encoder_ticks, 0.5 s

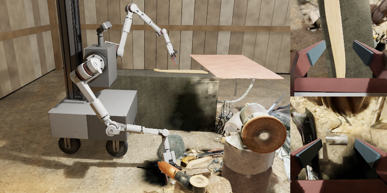R joints 124 -84 -104 -49 -19 72 75, 561 -441 17, 24 -47 -85, -88 -48 1, 78. L joints -77 74 121 -109 -21 -40 -124, 557 499 589, 37 -16 -91, -13 -98 11, 68. Camera 525 -1838 1114, -10 93 -34, 99 11 0
3457,1089,864,1489,1833,2865,2905,78,1174,2888,3424,803,1806,1598,640,68

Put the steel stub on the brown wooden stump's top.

3456,1091,863,1490,1836,2862,2906,37,1177,2891,3425,799,1804,1603,636,69
